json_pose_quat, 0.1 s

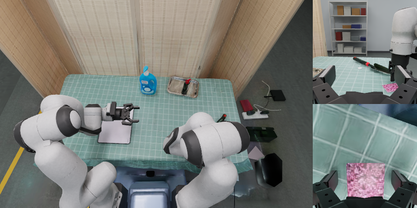R 303 -214 13, 0 0 -100, -33 94 0, 78. L 440 87 214, 5 -100 1, -100 -5 0, 85. Camera -86 -21 1189, 53 0 -85, 3 -100 2
{"right": {"position": [0.303, -0.214, 0.013], "rotation": [0.002, -0.170, 0.985, -0.002], "gripper": 0.078}, "left": {"position": [0.440, 0.087, 0.214], "rotation": [0.489, 0.511, -0.486, 0.513], "gripper": 0.085}}

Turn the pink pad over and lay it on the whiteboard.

{"right": {"position": [0.307, -0.211, 0.012], "rotation": [0.002, -0.170, 0.986, 0.001]}}
